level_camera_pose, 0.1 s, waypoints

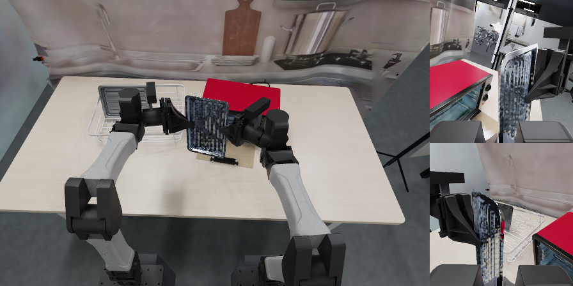R 43 607 473, -76 16 63, 65 21 73, 7. L -66 618 503, 97 6 21, 22 -28 -94, 7. Camera 892, 2 82 57, 100 -3 0
R511652368424516563565521573007 L483655376597506521522472406007

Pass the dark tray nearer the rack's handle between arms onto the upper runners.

R510652368423516562564522574000 L484654376598506521521472406030
